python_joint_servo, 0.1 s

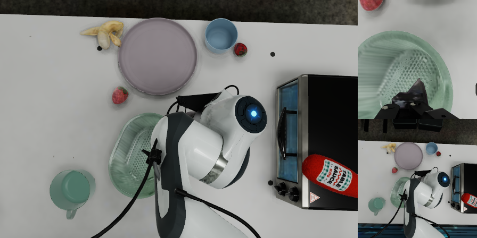R joints -2 10 -3 -134 27 134 -31, 491 27 126, -5 31 -95, 8 -95 -32, 62. Camera 450 51 1013, 9 -3 -100, 2 -100 3
arm.servo_j([-0.030, 0.174, -0.053, -2.335, 0.469, 2.345, -0.543])
arm.gripper.move(0.062)

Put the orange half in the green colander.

arm.servo_j([-0.006, 0.171, -0.102, -2.283, 0.274, 2.367, -0.280])
arm.gripper.move(0.076)
